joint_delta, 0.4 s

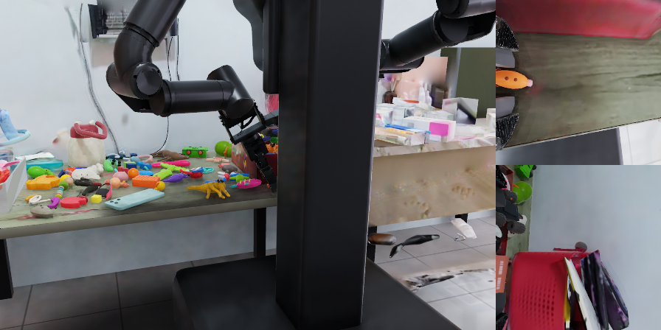R joints 72 -6 -7 -149 -9 -2 5, 265 -231 287, 95 13 -28, 13 -99 -1, 82. L joints 8 35 -65 -124 -41 51 -40, 122 -20 16, 9 -45 -89, -99 7 -13, 31. Camera -1040 453 405, 91 -31 -26, -32 -95 0

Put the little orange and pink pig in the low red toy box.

L498500500500500500500473
